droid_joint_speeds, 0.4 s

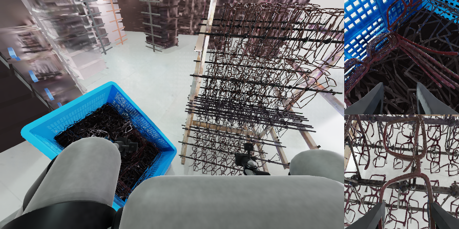R joints 29 24 15 -94 17 12 -10, 421 -378 543, 77 -9 -63, -12 -99 -1, 39. L joints 16 50 0 -93 -35 -22 -35, 450 311 601, 48 -37 -79, -85 0 -52, 30. Torso joints 564. Base. Camera 66 60 1282, 70 0 -72, 0 -100 0

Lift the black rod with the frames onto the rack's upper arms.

[0.00, -0.01, 0.00, 0.01, 0.00, 0.00, -0.02, 0.33, 0.00, 0.00, 0.00, 0.00, 0.00, 0.00, 0.00, 0.65, 0.000, 0.000, 0.000, 0.000]
